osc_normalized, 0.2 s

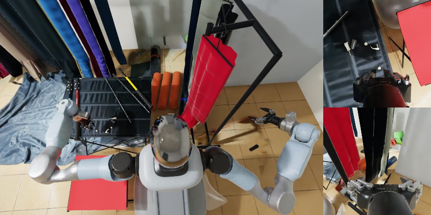R 306 -568 220, 70 39 -60, 49 -87 0, 104. L 338 511 70, -5 -13 -99, -94 34 0, 23. Camera -133 29 1232, 46 -1 -89, -7 -100 -2

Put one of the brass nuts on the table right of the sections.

[0.000, 0.000, 0.000, 0.000, 0.000, 0.000, -1.00, 0.000, 0.000, 0.000, 0.000, 0.000, 0.000, 0.42]
